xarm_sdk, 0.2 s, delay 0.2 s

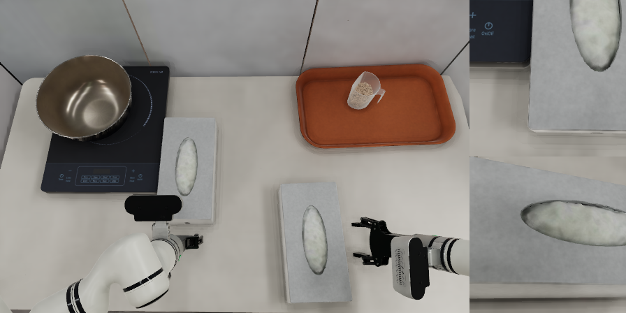R 285 -250 46, 25 48 -84, 95 3 31, 59. L 286 141 45, 29 0 -96, -1 -100 -1, 59. Camera 158 -1 858, 37 3 -93, 1 -100 -3
right.set_servo_cartesian([284.6, -249.9, 46.0, 160.0, -26.6, 101.3])
right.set_gripper_position(844)
left.set_servo_cartesian([286.4, 141.2, 45.3, -179.6, -16.9, -0.6])
left.set_gripper_position(845)

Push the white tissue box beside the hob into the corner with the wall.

right.set_servo_cartesian([284.3, -248.4, 46.0, 160.0, -26.8, 101.4])
right.set_gripper_position(845)
left.set_servo_cartesian([296.6, 139.5, 44.2, -179.8, -17.0, -0.6])
left.set_gripper_position(849)
